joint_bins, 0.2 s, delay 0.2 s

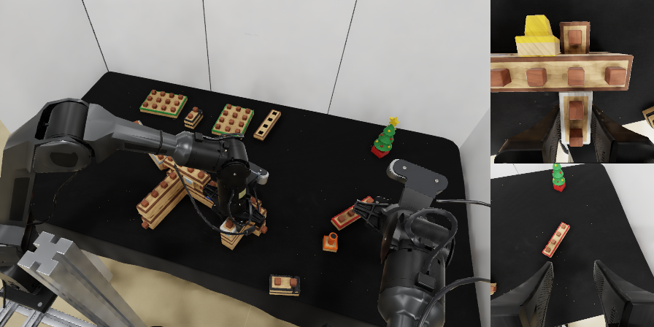R joints -6 48 -32 -3 36 3, 233 -346 225, 66 -11 -75, -17 -99 0, 47. L joints -61 122 -89 3 61 -46, 214 -48 74, -1 1 -100, -26 -97 -1, 31. Camera -133 -193 736, 60 20 -77, 32 -95 0

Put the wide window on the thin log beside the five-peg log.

128 128 128 128 128 128 119 128 124 127 128 127 128 121
